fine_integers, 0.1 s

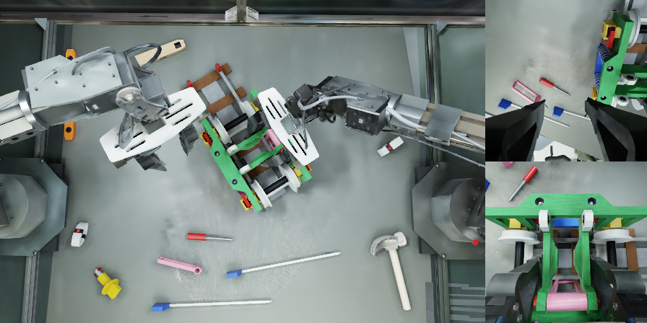R 114 -34 95, -26 43 -87, 85 53 1, 53. L 82 107 220, -23 -9 -97, 54 -84 -5, 36. Camera -4 0 845, 13 -1 -99, 1 -100 1
11404,-3413,9502,-12960,-23315,-3546,5287,8185,10692,22000,29688,8789,-3936,3570

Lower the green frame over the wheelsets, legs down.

11408,-3422,9470,-12966,-23314,-3531,1812,8184,10692,21995,29698,8783,-3938,3640
